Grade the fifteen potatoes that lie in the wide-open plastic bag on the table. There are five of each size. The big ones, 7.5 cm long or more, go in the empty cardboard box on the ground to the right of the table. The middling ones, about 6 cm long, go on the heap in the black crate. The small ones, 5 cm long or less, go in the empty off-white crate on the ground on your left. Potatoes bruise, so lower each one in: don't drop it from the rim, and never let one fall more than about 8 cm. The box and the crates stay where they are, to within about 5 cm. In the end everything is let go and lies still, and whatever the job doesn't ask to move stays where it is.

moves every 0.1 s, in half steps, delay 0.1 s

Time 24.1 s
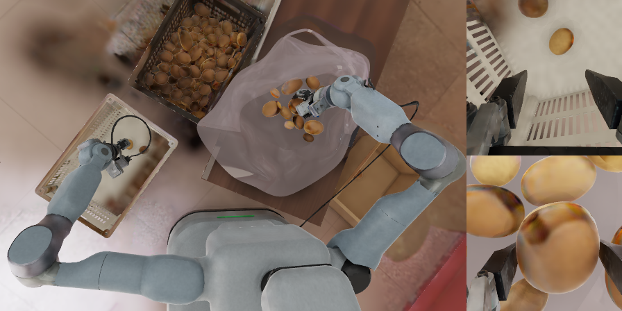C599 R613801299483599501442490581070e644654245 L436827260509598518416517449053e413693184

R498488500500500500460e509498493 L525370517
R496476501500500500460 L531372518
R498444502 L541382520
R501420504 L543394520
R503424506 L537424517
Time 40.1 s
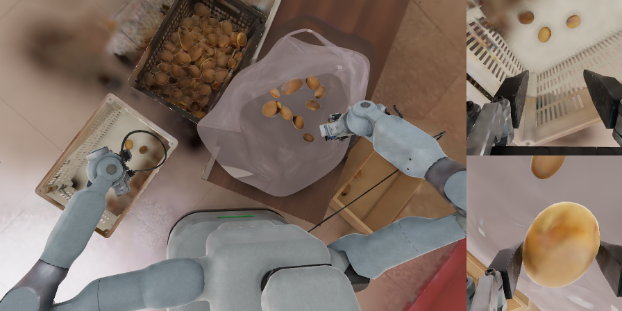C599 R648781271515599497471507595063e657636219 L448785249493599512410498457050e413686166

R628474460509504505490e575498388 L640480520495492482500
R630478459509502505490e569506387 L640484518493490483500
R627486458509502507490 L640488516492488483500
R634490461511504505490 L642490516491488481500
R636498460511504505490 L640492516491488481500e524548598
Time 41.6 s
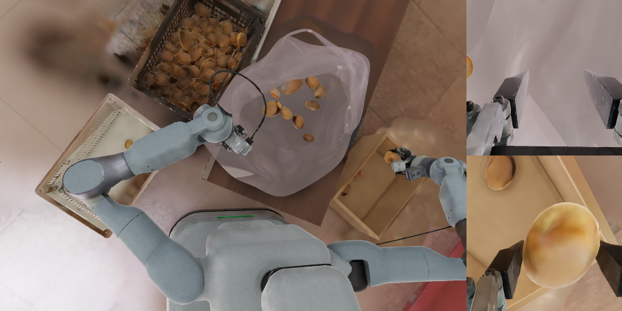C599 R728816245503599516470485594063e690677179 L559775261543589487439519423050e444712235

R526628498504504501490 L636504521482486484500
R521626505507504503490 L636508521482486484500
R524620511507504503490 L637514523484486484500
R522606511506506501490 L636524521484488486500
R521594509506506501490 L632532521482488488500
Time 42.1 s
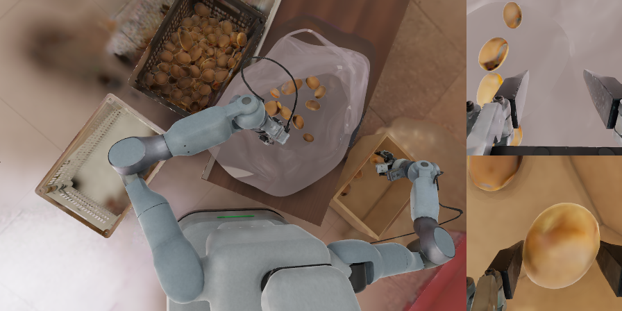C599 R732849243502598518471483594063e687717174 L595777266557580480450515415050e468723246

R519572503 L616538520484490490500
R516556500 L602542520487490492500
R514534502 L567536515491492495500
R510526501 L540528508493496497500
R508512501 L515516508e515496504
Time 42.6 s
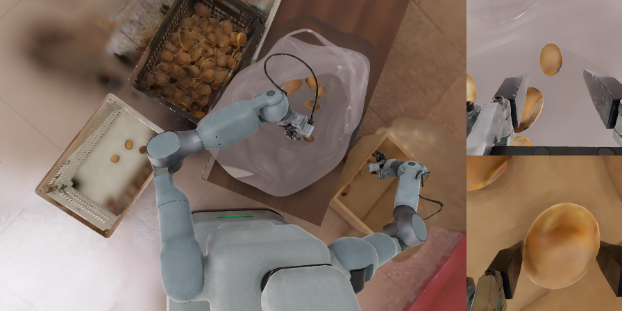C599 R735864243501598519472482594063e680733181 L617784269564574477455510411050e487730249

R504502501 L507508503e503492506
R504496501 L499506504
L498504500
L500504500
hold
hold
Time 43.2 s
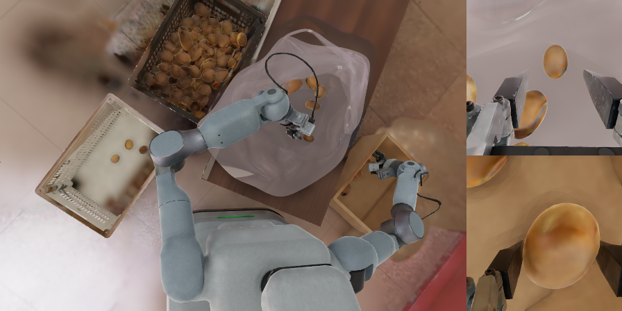C599 R735864243502598519472482594063e679734183 L618785269564573476456510411050e488730249

hold
hold
R500500500500500500517 L504512497
R500500500500500500517 L509524495
R500492500500500500515 L524546486
R498486500500500500505 L534560481
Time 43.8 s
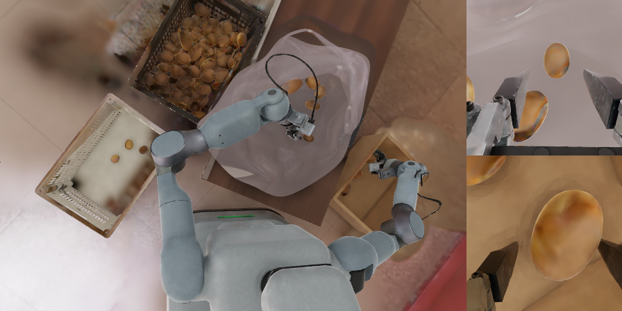C599 R735863244501598520472481594078e680732182 L621789269564573477456510411050e490732249

R501474496 L534558481
R499464496 L530548486
R499446496e533438473 L523530491
R497434496e535422473 L515520492
R496420488 L506510497500500500467
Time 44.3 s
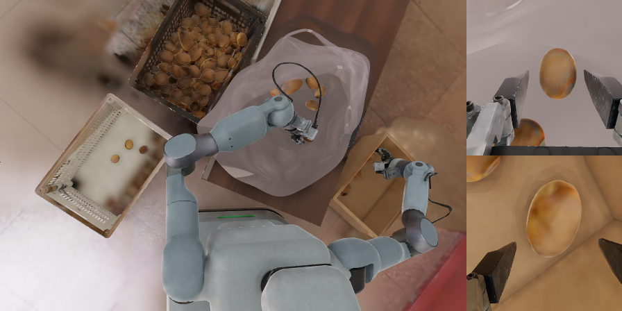C599 R736850244502598521473481594078e686720177 L627799266564573477456510411050e497735247

R491412491 L501506496500500500467e501490506
R486406498 L502502498500500500460e499488508
R482406499 L496502501502502502467
R472408500 L498490500500500502467
R468410503 L498478500500500500467
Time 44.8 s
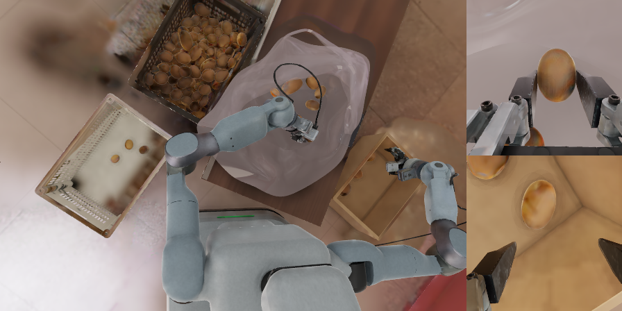C599 R733824246502598521474480594078e692692175 L628800265563574477456509411033e497733248

R462428499 L496446503
R462440499 L495424505
R469462496 L495426507
R482478499 L492444503
R490494497 L494472501
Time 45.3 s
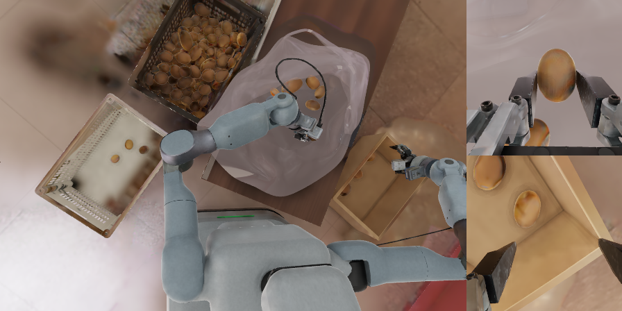C599 R726810247501598520472482594078e690671180 L626786266564574477456509411033e495730250

R496498499 L500488500e497486507
L502496498e499488506
hold
hold
hold
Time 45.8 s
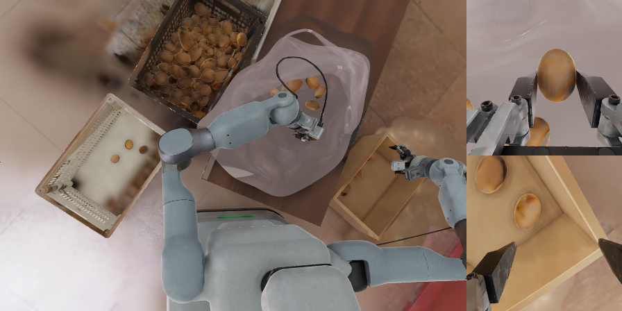C599 R726809247501598519472482594078e690668181 L626785266564573476456510411033e491727251

hold
R500492500 L483494496500498502490
R500482500 L467490495
R498468500500498502500 L436482489499496504490
R496462501 L413474482497492508490
R490446503498498502500 L390470477497490510490
R479432507496496503500 L378468469497490510490
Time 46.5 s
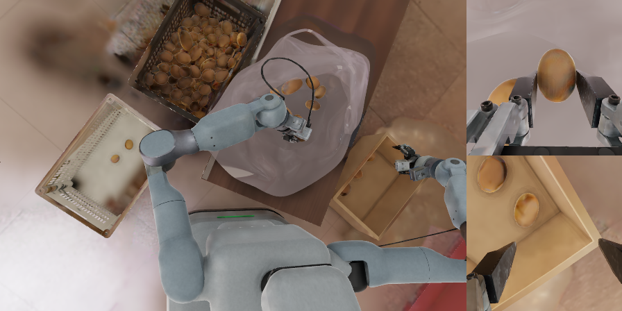C599 R724801247500598519472482594078e688661182 L607781264560577480462505408033e476724248

R464426513496496503500 L370474470497488510490e382462468
R450430517496496503500 L370478468498488512490e385456462
R434442520495496505500 L366486471500486516490
R425450527497496505500 L368488468498484514490
R419462530497494505500 L370488470498482514490
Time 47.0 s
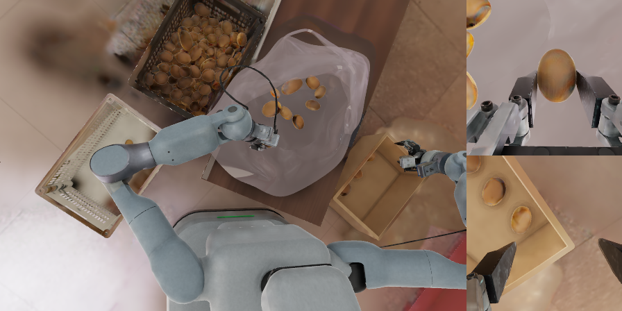C599 R712784252497599515470484594078e682648183 L572777258553583485476498403033e447712237

R415470530497494507500 L363494475501482518490e405374445
R412480533497496507500 L361496473501482518490
R411486531495496505500 L363496475500480516490
R409492529495494505500 L363496475500478516490
R409496531497494507500 L363496475500478516490
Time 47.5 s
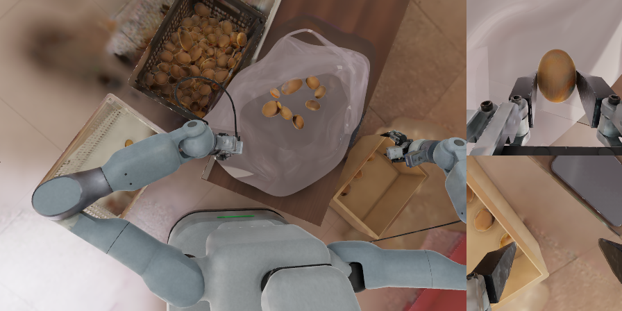C599 R690779260492599512468486594078e679644186 L536776253542590494496496400033e425689217

R409500529495494507500 L365494475500478516490
R409500529495494507500 L365494475500478514490
R409500531495494507500 L365500475502478514490
R411500531495494505500 L367504477502476512490
R411500531497494505500 L369510476501478510490
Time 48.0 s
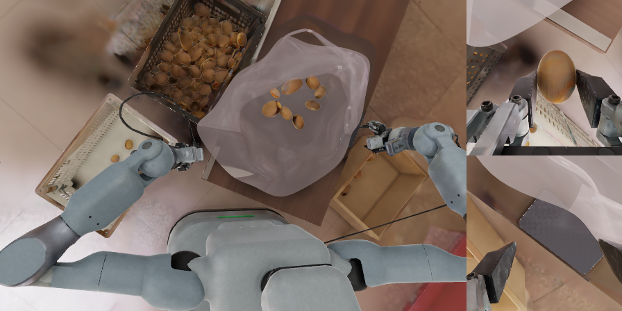C599 R668778268486599507466488593078e679645193 L500776247530595503517498401033e414683186

R409500529497494507500 L368518481503480506490
R446502516497496505500 L436510491503482504490e504568413
R448502516496496503500 L434518491503480506490e505496439
R429502524495496505500 L393540485502480514490e513500423
R411498531495494507500 L379566475499478510490
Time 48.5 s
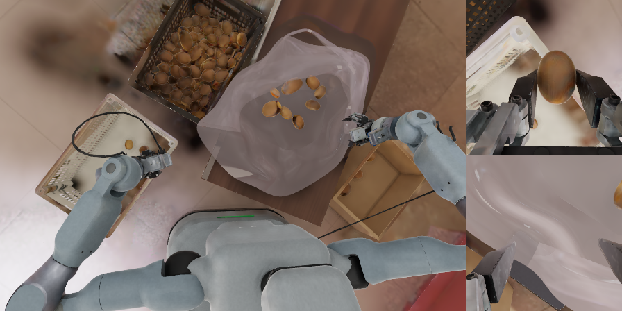C599 R649778274481598504463489592078e675646203 L473782243521597510532503405033e414698158

R415502530497494505500 L384576478501480508490
R415504530497494505500 L396592481503482506490
R411504531497494505500 L408606479501484504490e503482479
R413506531497496505500e473512554 L424620479499486504490e492468513
R413506531497496507500e473516554 L430630478497488507490
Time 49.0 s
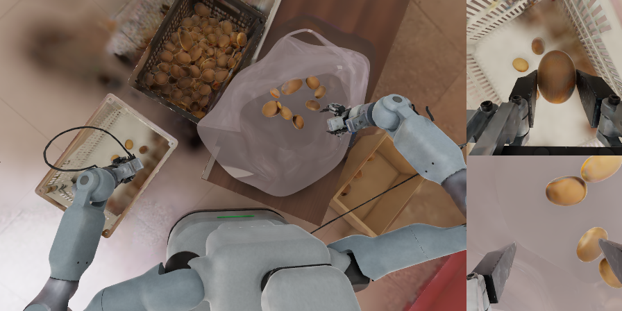C599 R627778282477597500460491591078e668646217 L448805241514597518545509411033e416698150

R413508531495496507500 L448638477497490505490
R414508533497496505500 L457640482497492505490
R416510532498496502500 L467638482497494505490e478428699
R415510530497496505500 L467638482497494507490e511424785
R421510529497496505500e466524547 L467630470493500509490
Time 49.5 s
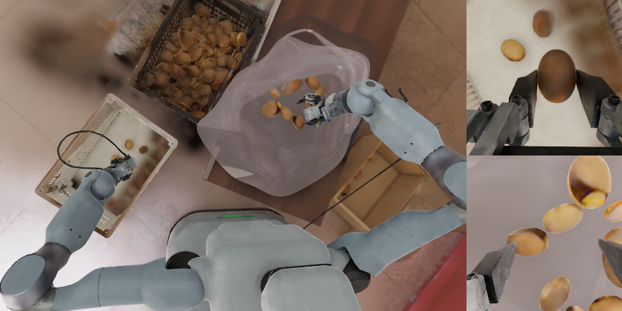C599 R605780290472596496458492590078e658648231 L441838243512597522553512416033e414691179

R431512528e470524543 L476624461491502507490
R442510520498498502500 L486592476
R456508514 L493566493
R471506512 L493548497e513542520
R477504509 L495538497500500502490e510536511
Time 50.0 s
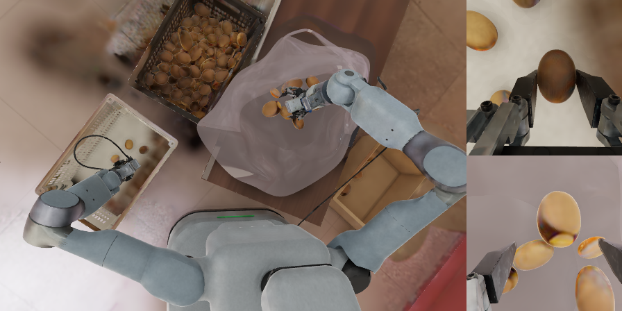C599 R592782295471596494457492590078e651652239 L439860238509598518552511415033e421696210

R487504506 L498522498
R496502503 L500508502
hold
hold
hold
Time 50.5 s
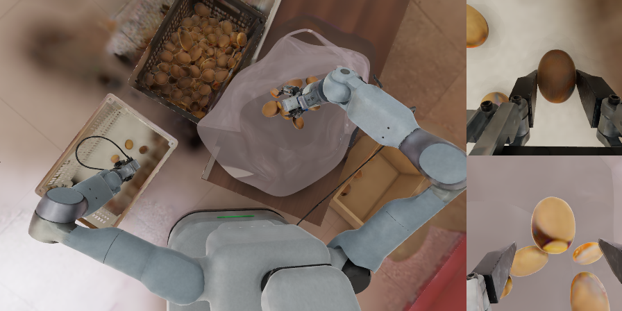C599 R590782295471596494457492590079e650653240 L438863238509598518552511416033e421700211

hold
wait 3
R496514499 L500500500500500500517
R494526499 L500500500500500500517
R487552496 L500490500500500500514
R484572498 L500482500
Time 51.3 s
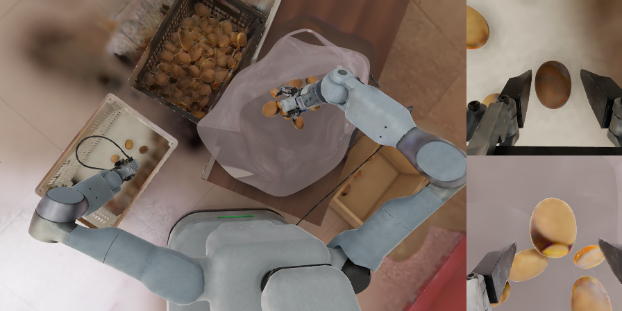C599 R589787296470595495457492590079e649655242 L439862239509598519552511415048e421698209

R483572492 L500458498
R485560494 L501440496
R488538498 L504416499
R494524499 L507398503
R496510503500500502466e504512501 L509382507e464488291
